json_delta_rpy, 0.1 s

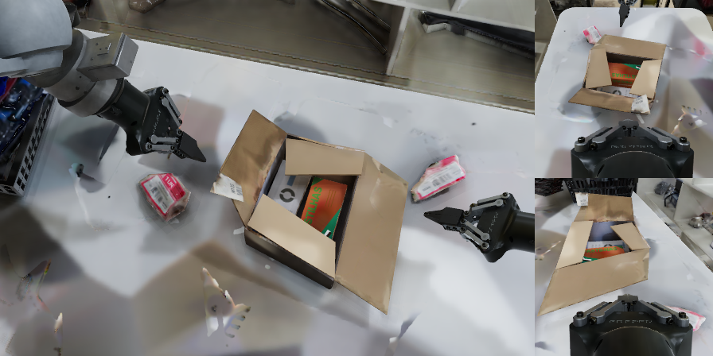R 462 -178 80, 23 77 -59, 96 -28 0, 0. L 455 141 152, -1 -59 -81, -100 1 0, 0. Camera 98 -18 990, 38 8 -92, 19 -98 0

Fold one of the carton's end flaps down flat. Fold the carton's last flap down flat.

{"right": {"position": {"x": -3.2, "y": 2.1, "z": -11.3}}, "left": {"position": {"x": 8.2, "y": -1.6, "z": -3.7}, "rotation": {"roll": 0.0, "pitch": 0.0, "yaw": -1.0}}}
